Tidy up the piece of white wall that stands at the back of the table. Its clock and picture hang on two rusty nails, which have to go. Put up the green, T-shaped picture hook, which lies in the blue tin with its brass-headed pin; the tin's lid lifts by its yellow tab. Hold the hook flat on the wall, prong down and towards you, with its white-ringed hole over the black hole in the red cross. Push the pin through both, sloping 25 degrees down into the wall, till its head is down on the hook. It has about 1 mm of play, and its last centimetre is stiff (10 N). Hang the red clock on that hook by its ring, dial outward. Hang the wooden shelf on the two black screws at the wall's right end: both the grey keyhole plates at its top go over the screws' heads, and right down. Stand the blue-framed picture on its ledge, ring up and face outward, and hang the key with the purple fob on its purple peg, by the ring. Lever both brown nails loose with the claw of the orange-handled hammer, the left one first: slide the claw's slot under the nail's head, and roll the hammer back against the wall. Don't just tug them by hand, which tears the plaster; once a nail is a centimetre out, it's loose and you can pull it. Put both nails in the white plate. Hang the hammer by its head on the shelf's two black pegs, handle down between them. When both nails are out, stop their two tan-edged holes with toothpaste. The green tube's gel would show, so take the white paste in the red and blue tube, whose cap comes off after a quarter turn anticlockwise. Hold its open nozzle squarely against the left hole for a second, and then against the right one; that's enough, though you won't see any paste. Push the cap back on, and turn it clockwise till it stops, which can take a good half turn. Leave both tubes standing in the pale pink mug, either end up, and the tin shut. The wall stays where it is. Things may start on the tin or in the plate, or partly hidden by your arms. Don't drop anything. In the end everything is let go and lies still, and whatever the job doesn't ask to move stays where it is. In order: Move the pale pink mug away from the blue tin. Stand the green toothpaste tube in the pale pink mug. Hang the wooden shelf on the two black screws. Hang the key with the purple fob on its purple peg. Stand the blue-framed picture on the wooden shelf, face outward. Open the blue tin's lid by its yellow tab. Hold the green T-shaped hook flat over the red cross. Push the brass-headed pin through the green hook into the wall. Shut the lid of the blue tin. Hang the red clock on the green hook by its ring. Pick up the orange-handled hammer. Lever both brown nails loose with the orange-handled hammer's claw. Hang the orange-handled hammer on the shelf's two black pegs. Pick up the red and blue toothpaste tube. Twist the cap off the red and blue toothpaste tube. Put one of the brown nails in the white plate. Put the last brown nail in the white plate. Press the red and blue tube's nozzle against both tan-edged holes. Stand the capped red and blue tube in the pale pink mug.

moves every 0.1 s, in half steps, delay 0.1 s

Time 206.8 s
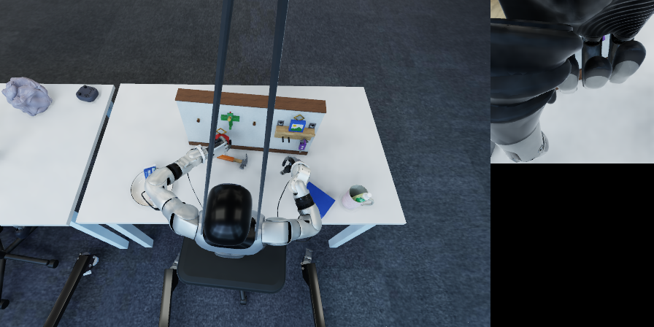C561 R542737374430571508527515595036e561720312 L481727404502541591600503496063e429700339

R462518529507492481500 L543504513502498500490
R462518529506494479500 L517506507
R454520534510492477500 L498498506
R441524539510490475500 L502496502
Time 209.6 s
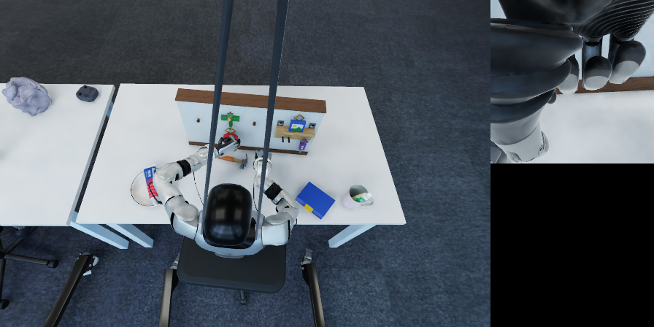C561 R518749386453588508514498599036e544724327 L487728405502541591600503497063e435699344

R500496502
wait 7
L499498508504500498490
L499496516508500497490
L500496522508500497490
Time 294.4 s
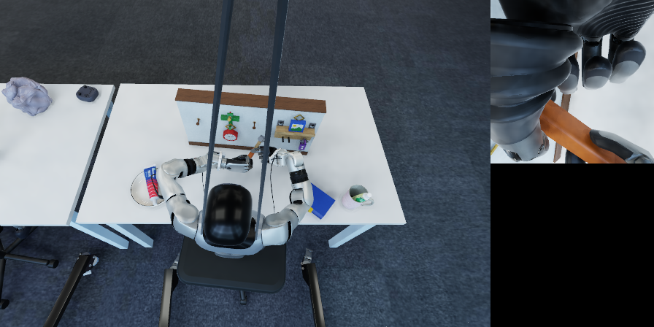C561 R514725387409491541521574563037e555710330 L508728381552541575579509440018e439695346

hold
hold
R500500498500500502462
R500500498500500500462
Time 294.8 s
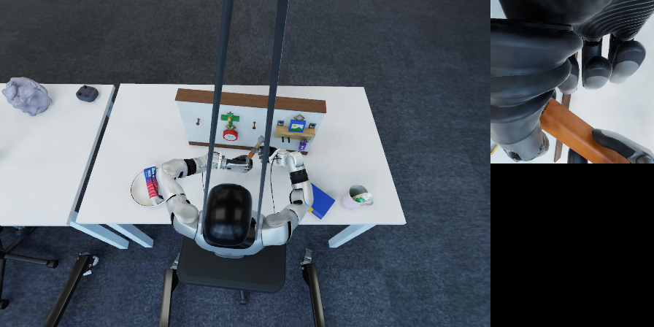C561 R514725387409490541521575563020e555710330 L508729381553542574579509439018e439695346

R498498498500498500483
R498498498500498500483
R498498498500498500483
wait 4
L500500500500500500540
L500500500500500500540
L500500498500500500540
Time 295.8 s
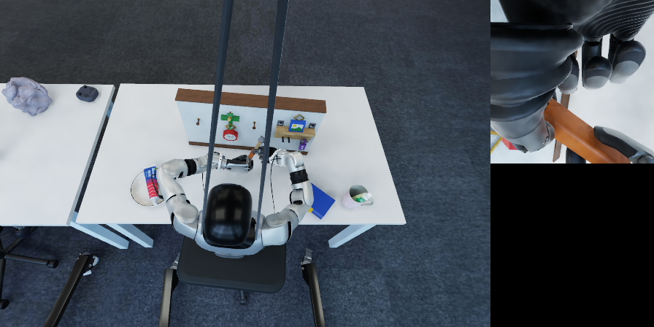C561 R513725387409491540520575563020e555710330 L508729381552542574579508440048e439695346

R502498504 L500500498500502500517
R502498504 L500500498500502500509
R502498504
hold
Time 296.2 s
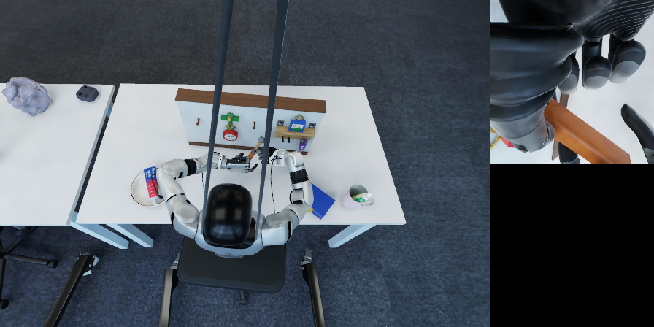C561 R513725387409491540520575563020e555710330 L508729381552542575580508440063e439695346

hold
hold
hold
hold
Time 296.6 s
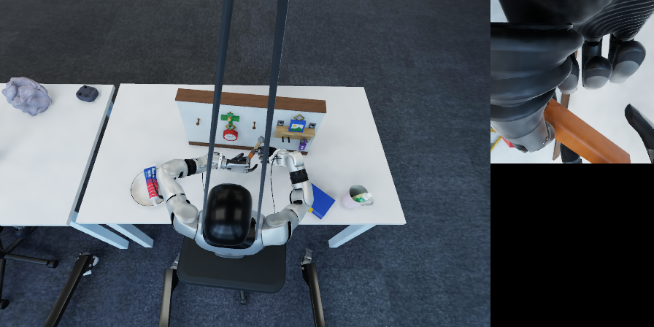C561 R513724387409490540520575564020e555710330 L508729381552542574579508440063e438694346

L485482485
L470464472500498500500
R504502474512508503490 L450456476496494498500
R508504449524516504490 L443464484490492499500
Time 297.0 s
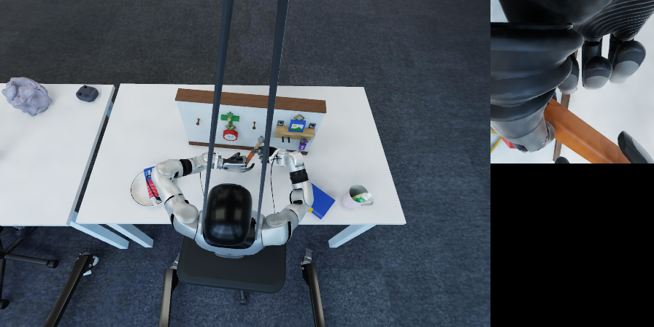C561 R514726387410491542522574563020e556712328 L502724379550542576581508442063e434691344

R500492448527512506490 L454478496490494499500
R499476460531508508490 L450484506488492497500
R501482464529510508490 L443490514488490497500
R507494455529512508490 L426488524486484495500
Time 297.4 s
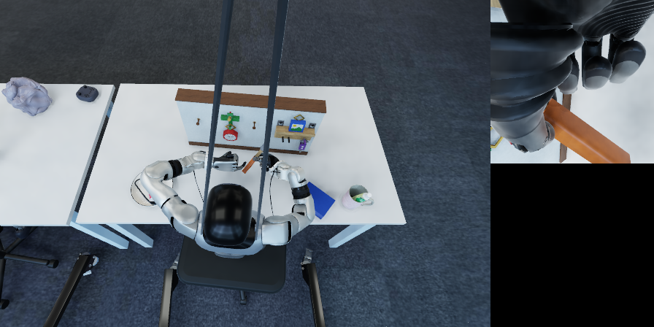C561 R515727378414481547524566571020e558721316 L492720380546546576584503446063e427687338

R505492460533512508490 L423494522486482497500
R507490461533512508490 L419498522484482497500
R507492463533512506490 L419502520484482497500
R505492463533510508490 L417508518482480497500
